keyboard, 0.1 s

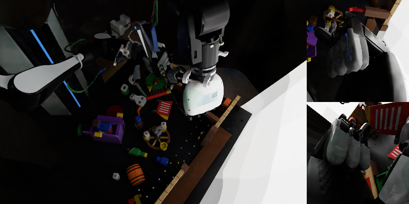R 14 534 335, 32 57 -76, -93 33 -14, 55, tips 38 111 71, 39 32 78, 24 75 5, 40 72 -8, 55 71 -20. L 53 478 300, -62 69 36, 36 67 -65, 22, tips 19 -96 80, 18 -47 81, 14 -73 18, 31 -74 7, 48 -74 -3. Camera 665, 0 88 48, 100 0 0

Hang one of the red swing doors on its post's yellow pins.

R> r1 w1 x44 L> a3 f2 x2
